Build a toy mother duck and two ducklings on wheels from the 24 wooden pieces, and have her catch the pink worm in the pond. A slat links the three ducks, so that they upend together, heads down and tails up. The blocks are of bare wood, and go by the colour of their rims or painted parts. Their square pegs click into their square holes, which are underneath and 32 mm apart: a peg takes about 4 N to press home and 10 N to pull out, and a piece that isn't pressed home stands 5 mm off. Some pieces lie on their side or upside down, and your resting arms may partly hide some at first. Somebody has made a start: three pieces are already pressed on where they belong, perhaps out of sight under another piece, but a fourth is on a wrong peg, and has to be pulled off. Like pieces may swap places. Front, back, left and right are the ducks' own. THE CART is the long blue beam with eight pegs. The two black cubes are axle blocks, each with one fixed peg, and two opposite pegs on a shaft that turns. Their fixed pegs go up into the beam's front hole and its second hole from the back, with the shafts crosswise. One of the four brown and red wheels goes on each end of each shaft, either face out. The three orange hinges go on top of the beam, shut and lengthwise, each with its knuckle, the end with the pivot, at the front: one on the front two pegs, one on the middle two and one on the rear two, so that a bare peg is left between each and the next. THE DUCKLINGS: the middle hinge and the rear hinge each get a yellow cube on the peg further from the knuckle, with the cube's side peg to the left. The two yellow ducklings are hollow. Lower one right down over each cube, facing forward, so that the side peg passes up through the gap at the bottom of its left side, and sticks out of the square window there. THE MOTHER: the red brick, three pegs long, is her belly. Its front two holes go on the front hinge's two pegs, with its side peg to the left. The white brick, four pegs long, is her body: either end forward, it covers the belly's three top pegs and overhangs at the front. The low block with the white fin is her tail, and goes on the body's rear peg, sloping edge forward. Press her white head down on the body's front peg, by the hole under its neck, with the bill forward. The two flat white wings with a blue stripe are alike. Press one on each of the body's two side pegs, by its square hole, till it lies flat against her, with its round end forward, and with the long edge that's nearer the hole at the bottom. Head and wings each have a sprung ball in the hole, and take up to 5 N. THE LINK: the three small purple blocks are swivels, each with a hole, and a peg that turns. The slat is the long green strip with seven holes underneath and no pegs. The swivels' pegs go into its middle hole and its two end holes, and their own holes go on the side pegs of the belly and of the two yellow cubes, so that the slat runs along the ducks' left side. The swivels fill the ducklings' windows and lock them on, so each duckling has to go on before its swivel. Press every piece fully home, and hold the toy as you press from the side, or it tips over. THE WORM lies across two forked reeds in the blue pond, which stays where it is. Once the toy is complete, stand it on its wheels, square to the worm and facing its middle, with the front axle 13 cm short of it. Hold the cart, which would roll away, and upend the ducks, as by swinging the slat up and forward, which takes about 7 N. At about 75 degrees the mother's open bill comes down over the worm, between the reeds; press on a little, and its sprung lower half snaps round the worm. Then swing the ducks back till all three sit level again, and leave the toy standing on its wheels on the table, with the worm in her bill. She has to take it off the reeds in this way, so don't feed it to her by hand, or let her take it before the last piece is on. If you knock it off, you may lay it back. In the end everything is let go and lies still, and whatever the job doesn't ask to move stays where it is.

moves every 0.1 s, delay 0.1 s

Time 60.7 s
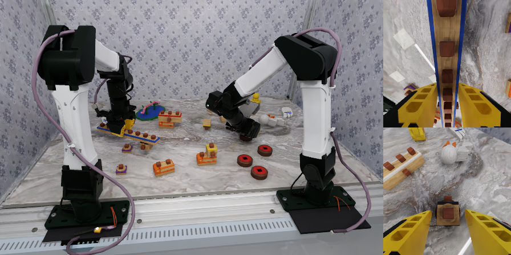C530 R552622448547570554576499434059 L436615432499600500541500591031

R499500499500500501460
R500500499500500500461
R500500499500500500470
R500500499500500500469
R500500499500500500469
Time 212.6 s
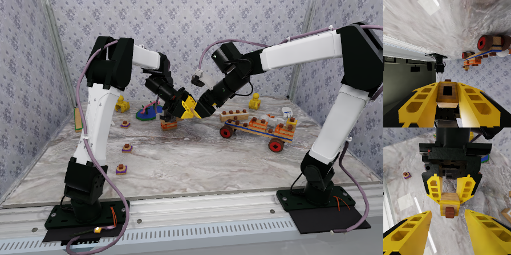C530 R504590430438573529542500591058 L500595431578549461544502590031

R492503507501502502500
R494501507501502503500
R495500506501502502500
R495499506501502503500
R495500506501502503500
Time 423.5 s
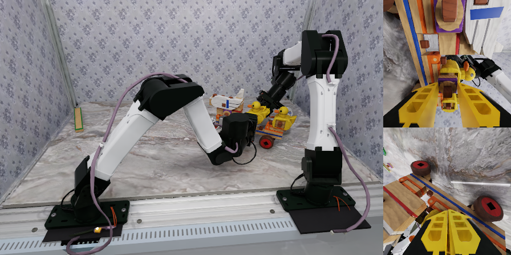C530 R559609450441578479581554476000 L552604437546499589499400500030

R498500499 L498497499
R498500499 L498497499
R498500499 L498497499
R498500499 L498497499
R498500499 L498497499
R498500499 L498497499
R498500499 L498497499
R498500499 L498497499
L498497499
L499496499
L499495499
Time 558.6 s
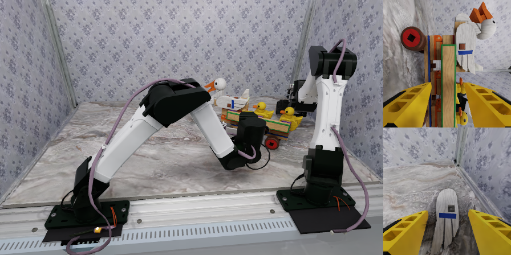C530 R613624501518549585598500479071 L545604433510500599499400500059

R502503511 L501503513
R502504509 L502506510
R502505510 L504507509
R501506509 L503509509499501503500
R501506508 L503512508499501503500
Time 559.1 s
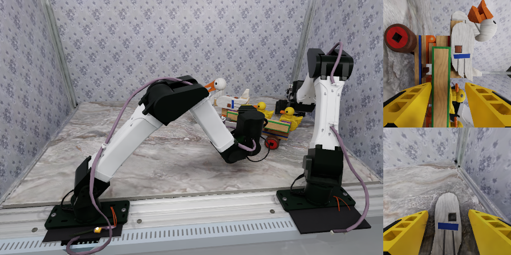C530 R613626506518548586598501479071 L545600439509499600496400499059

R501506508 L502513508499501503500
R502507507 L502513507499501503500
R501506504 L502513505499501503500
R501504502 L502513503499501503500
R501502501 L502513501499501503500
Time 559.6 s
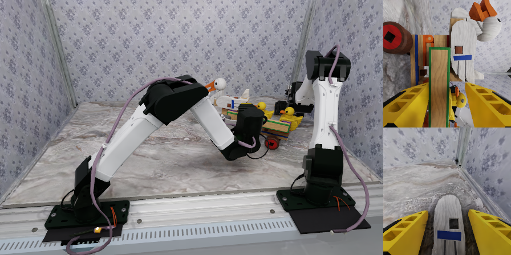C530 R614628508518548586598501479071 L545600442509499600496400499059

L501513500499500503500
L501513500499500503500
L500512500499500503500
L500507500
R500503499 L500502500
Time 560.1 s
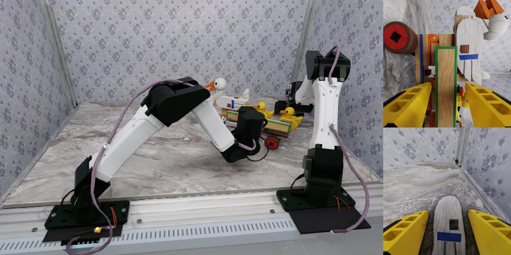C530 R614628509518548586598501479071 L546603442510500600498400500059

R500503499
R500503499
hold
hold
hold
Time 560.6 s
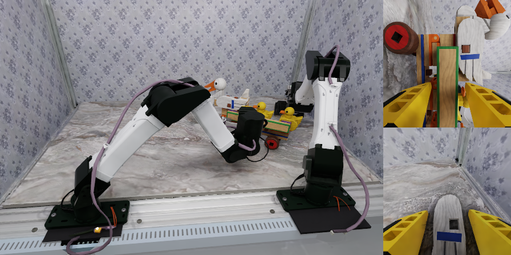C530 R614629508518549585598501479071 L546603442510500600499400500059

hold
R500499500500500500460 L500500500500500500460
R500499500500500500460 L500500500500500500460
R500500500500500500460 L500500500500500500462
R500500500500500500460 L500500500500500500470
R500500500500500500460 L500500500500500500470
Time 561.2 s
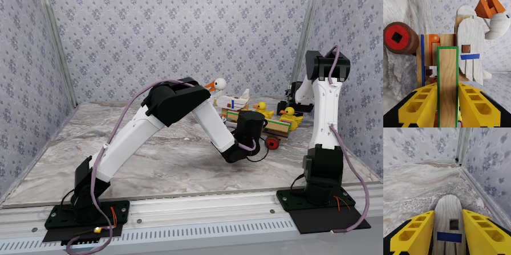C530 R614629508518549585598501479047 L546603442510500600499400500031

R500499500500500500460 L500500500500500500470
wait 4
L499499501
L497499502501501500490
L495499503
L493498504
L489498506501502499490
L485498508
L479497511
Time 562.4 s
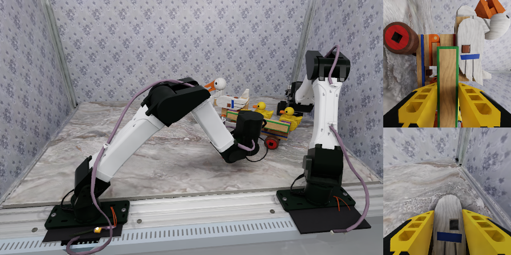C530 R614629508518550585598501479047 L546604442510500599499400500031

L476497513501502499490
R498486502 L472496515
R495472504501499501490 L470496516500503499490
R474463519505495510490 L467496517500503500490
R454454533510491519490 L464496518500504499490
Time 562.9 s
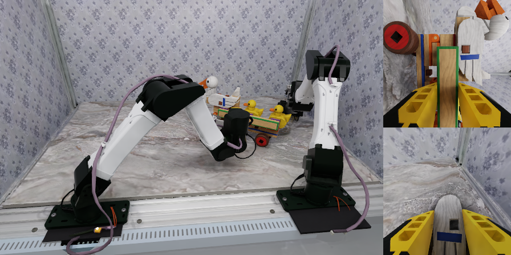C530 R614629509518551584598501479047 L538604447511498599498400499031

R434449544514487527490 L462496518500504499490
R423452546515484532490 L461496518500504499490
R418465539510482536490 L460496518500504500490
R417481533505480537490 L460496517500504500490
R414492524500478538490 L460497516500504500490
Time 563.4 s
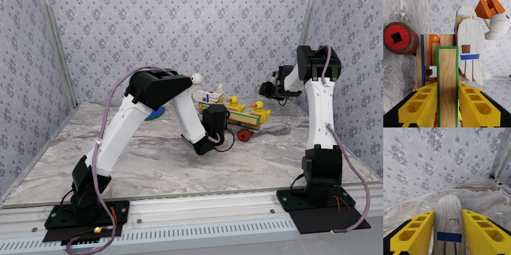C530 R591611525493538592595530495047 L523604456513499599499400499031

R412492518498476537490 L460497515500503500490
R409487511496475537490 L462497514500503500490
R408481506495473536490 L463498512
R408480498492472535490 L465498510
R409481492490470533490 L467499509
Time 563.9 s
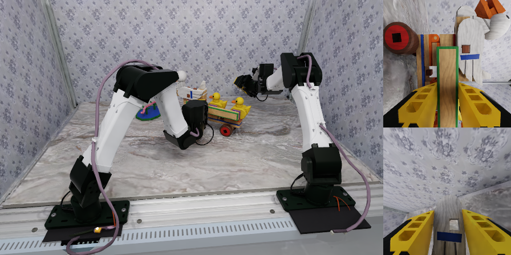C530 R557606534454527584571568518047 L507604466514499599499400499031

R410484483487469531490 L471499506499502501490
R411486477484467529490 L474499504
R413487468482466526490 L478500502499501501490
R415488462480464524490 L480499500
R419490452478463520490 L483500498
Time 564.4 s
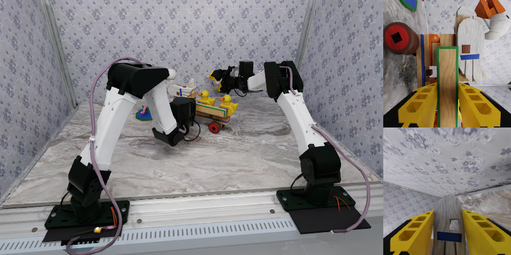C530 R521598531420511558531591525047 L496604472515498599498400498031

R423493447477462517490 L485500497498500501490
R434497444478465512490 L487500496
R444498445480468509490 L487500496498499501490
R462500452486477505490 L490500495
R475499459492485504490 L491500494
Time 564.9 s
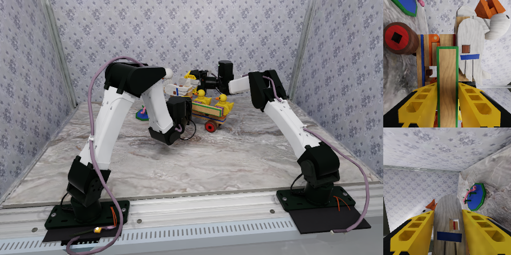C530 R488594511401502514503600504047 L492604474515498599498400498031

R490500475497492502490 L492500493
R499495486500496502490 L493500493
R503477494506498503490 L493500493
R504474496508498504490 L493500493
R504475496507498503490 L494500494
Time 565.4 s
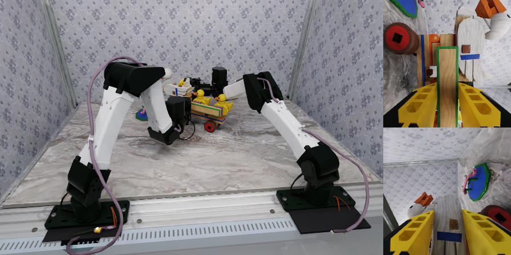C530 R483600503400503505502600493047 L491604473515498599499400499031

R504476496507498503490 L497500496
R503478496506499502490 L498500498
R502480497506499502490
R502486499504500502490
R501495500
